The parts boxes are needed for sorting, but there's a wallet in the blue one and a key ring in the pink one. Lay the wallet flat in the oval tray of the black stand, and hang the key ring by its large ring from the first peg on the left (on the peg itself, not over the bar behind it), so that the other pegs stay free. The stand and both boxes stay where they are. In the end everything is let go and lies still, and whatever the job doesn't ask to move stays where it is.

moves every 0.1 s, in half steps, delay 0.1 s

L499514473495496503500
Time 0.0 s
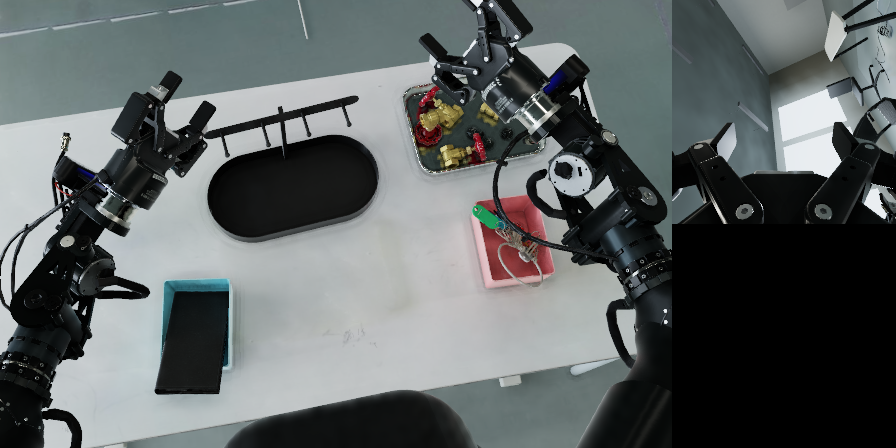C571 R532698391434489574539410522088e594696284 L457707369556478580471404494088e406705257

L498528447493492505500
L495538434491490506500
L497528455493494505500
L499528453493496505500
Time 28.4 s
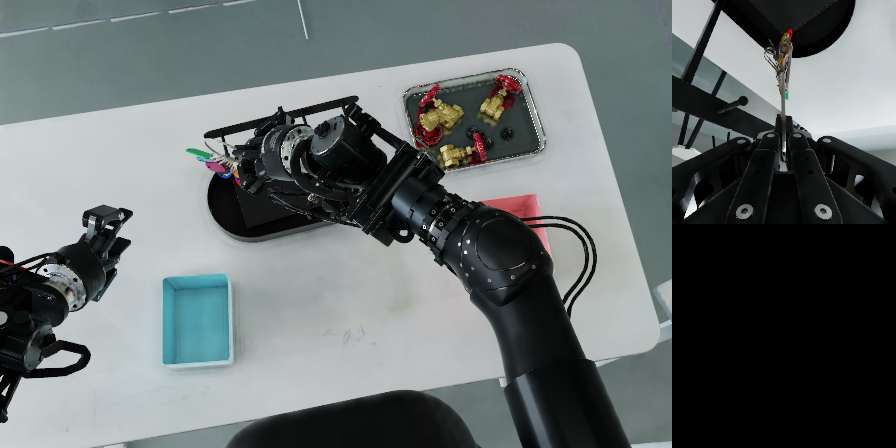C571 R464752363440573532542495590005e543685301 L424754336523568569522427565047e385690235

R502518498
R502512498
R502508498500502500514
R502506498500502500511
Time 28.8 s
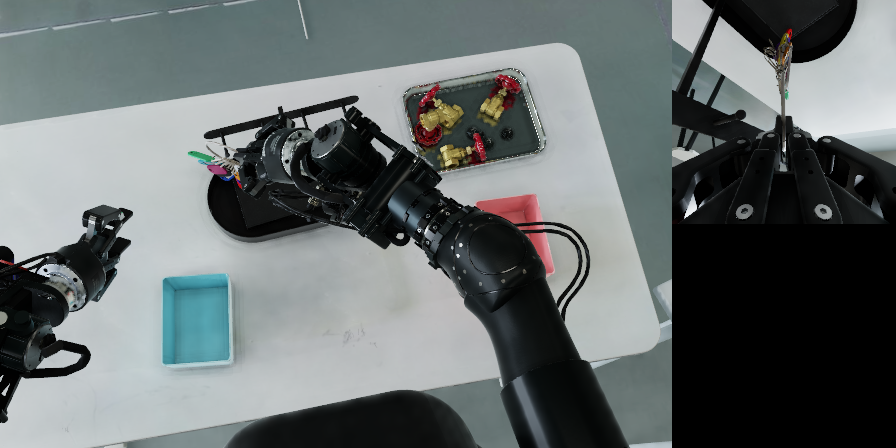C571 R464754364440573532543495590006e542686300 L424754336523568569522427565047e385690235

R503504496498500500508e498492502
R502504498e498492502
R505500505
hold
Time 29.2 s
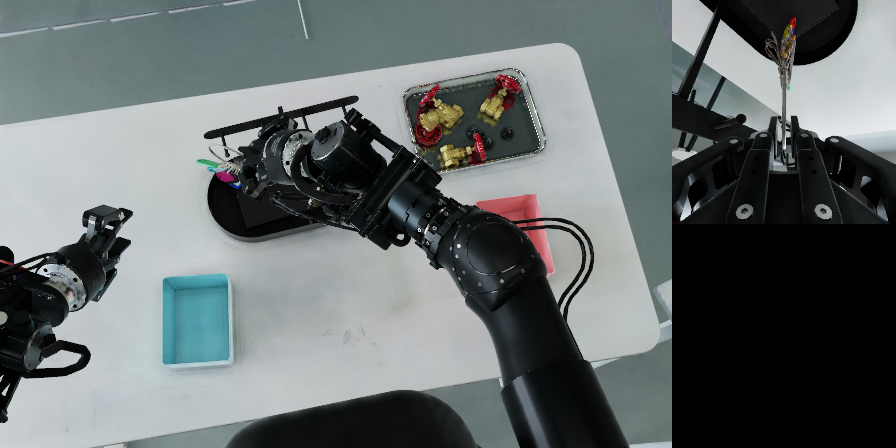C571 R465755363441574532543495590015e542685300 L424754336523568569522427565047e385690235

R512488490
R523474486
R534460484
R535456478
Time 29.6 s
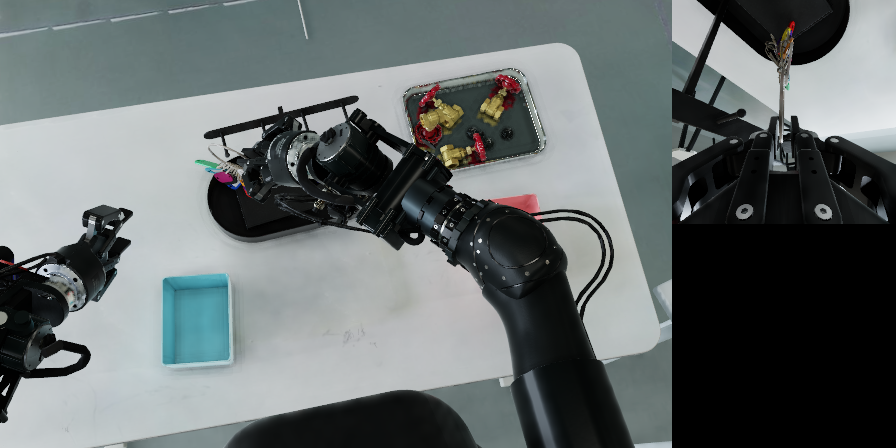C571 R467752361441574532543495590015e549683302 L424754336523568569522427565047e385690235

R541442457500500502514
R547430438500500500514
R550426430500500500519e588434497
R551426428500498500513e577424491
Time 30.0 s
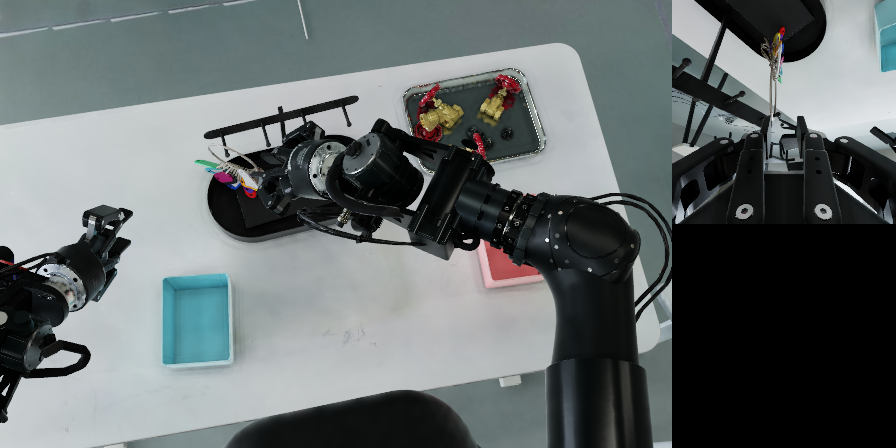C571 R475739351440573532543496590029e565677303 L424754336523568569522427565047e385690235

R536458462502498498507
R516488491
R504504499
R502506498
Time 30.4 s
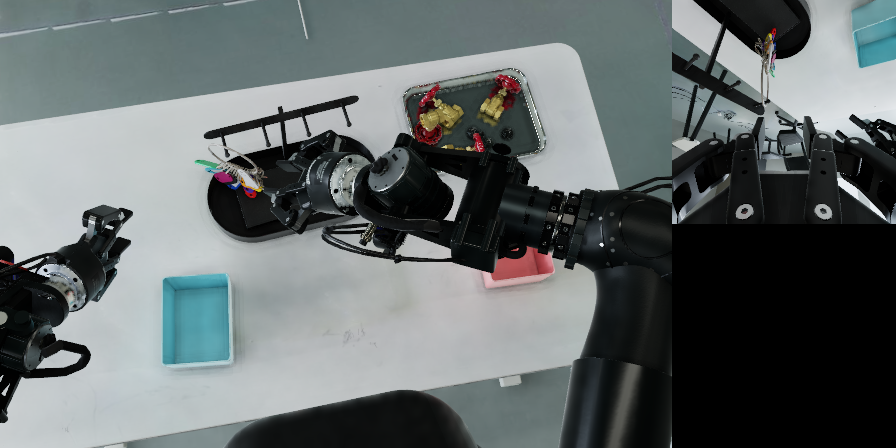C571 R480731345440573532542495590039e574669302 L424754336523568569522427565047e385690235

R503506496
R503506496
hold
hold
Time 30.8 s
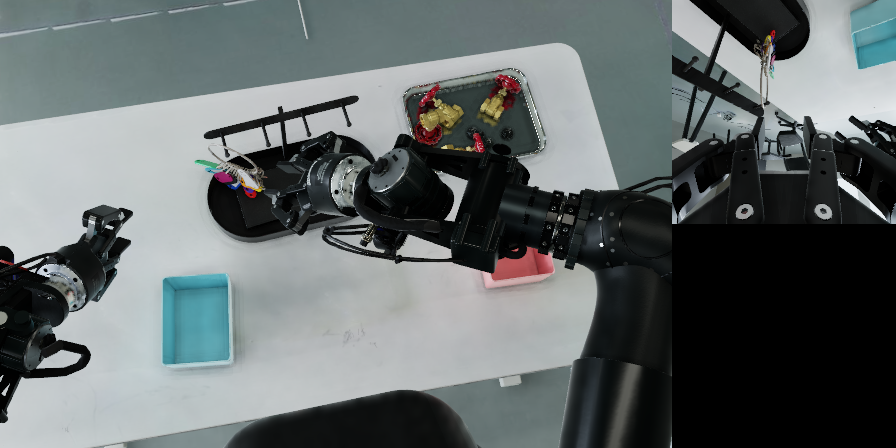C571 R480732344440573532542495590039e574669302 L424754336523568569522427565047e385690235

hold
hold
hold
hold
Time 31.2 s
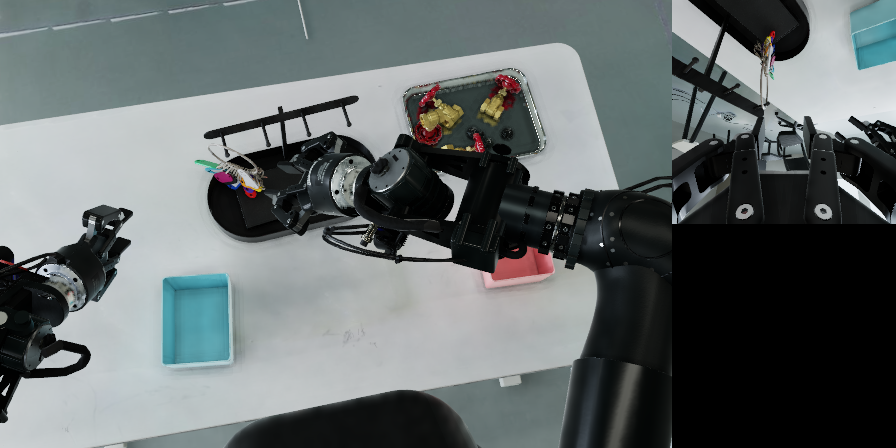C571 R480732344440573532543495590039e574669302 L424754336523568569522427565047e385690235

hold
hold
hold
hold
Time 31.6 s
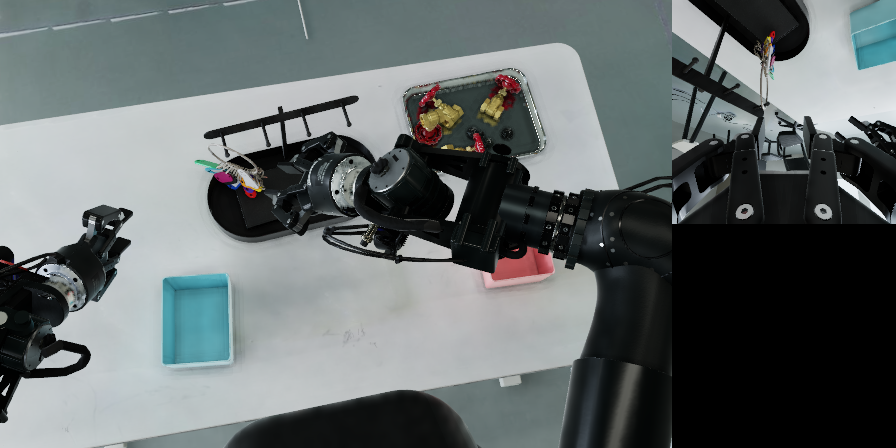C571 R480732344440573532543496590039e574669302 L424754336523568569522427565047e385690235

hold
hold
hold
hold
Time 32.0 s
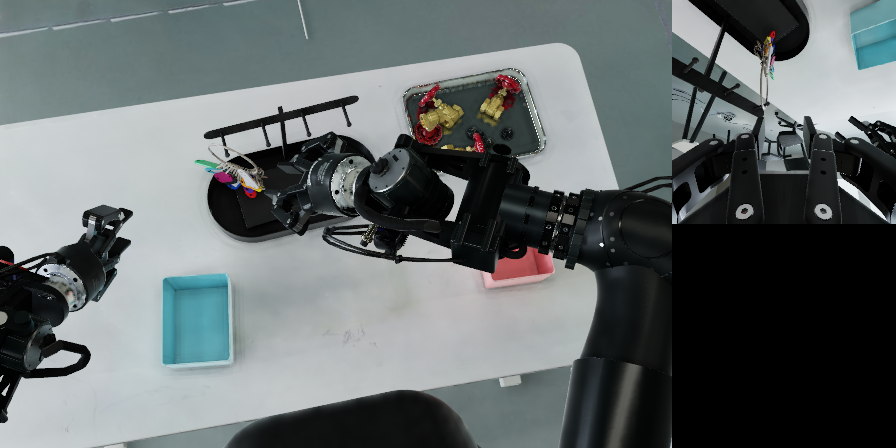C571 R480732344440573532543496590039e574669302 L424754336523568569522427565047e385690235

done
